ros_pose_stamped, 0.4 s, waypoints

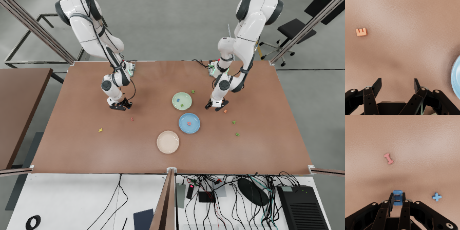R 430 -401 82, 1 2 -100, -14 -99 -2, 23. L 423 366 79, -1 3 -100, 61 -79 -4, 74. Camera 854 30 1051, -33 -1 -94, 0 100 -1
right_pose: {position: {x: 0.4301, y: -0.4005, z: 0.0821}, orientation: {x: -0.997, y: 0.073, z: -0.002, w: 0.012}}
right_gripper: {position: 0.0225}
left_pose: {position: {x: 0.4231, y: 0.3664, z: 0.0794}, orientation: {x: -0.946, y: -0.324, z: 0.002, w: 0.018}}
left_gripper: {position: 0.0744}

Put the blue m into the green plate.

right_pose: {position: {x: 0.4014, y: -0.2302, z: 0.0845}, orientation: {x: -0.996, y: 0.091, z: -0.002, w: 0.001}}
right_gripper: {position: 0.0003}
left_pose: {position: {x: 0.4404, y: 0.4920, z: 0.0709}, orientation: {x: -0.933, y: -0.360, z: 0.000, w: 0.004}}
left_gripper: {position: 0.0735}
